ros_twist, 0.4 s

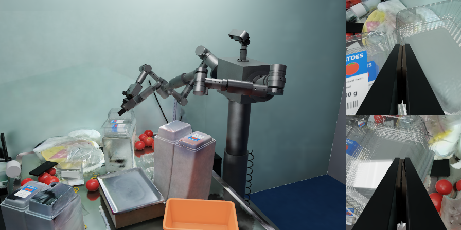R 618 -299 325, 63 27 -72, 8 -96 -28, 0. L 657 -189 322, 65 -42 -63, -59 -81 -7, 0. Camera 976 1617 969, -32 -88 -34, -94 34 0

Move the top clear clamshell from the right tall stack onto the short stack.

right_twist: {linear: {x: 0.000, y: 0.000, z: 0.088}, angular: {x: 0.00, y: 0.00, z: 0.00}}
right_gripper: {position: 0.000}
left_twist: {linear: {x: 0.002, y: -0.002, z: 0.088}, angular: {x: 0.00, y: 0.00, z: 0.00}}
left_gripper: {position: 0.000}
